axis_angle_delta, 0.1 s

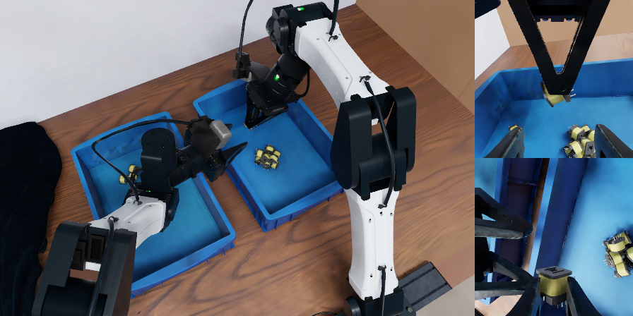R 418 -248 173, 7 48 -87, 22 -86 -46, 14. L 413 -201 151, 18 -97 -13, -97 -16 -16, 47. Camera -16 12 834, 47 -24 -85, -46 -89 0

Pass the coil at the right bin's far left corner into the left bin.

right rotation: -0.20 -0.98 0.03 0.1; gripper: 0.9
left position: 0.2 -1.1 0.2; gripper: 4.6
